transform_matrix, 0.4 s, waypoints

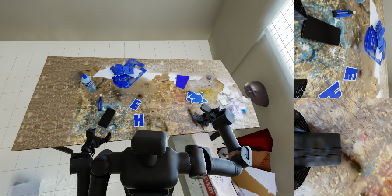R 386 -440 27, 16 29 -94, 86 -51 -1, 62. L 255 340 154, 76 -20 -61, -24 -97 2, 105. Camera -82 0 1311, 47 1 -88, 1 -100 -1
right matrix: 0.484 0.861 0.158 0.386 0.810 -0.509 0.291 -0.440 0.331 -0.013 -0.943 0.027; gripper: 0.062
left matrix: 0.600 -0.241 0.763 0.255 -0.135 -0.970 -0.200 0.340 0.789 0.017 -0.614 0.154; gripper: 0.105

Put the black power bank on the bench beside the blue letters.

right matrix: 0.337 0.934 0.116 0.400 0.878 -0.356 0.320 -0.353 0.340 -0.006 -0.940 0.067; gripper: 0.021
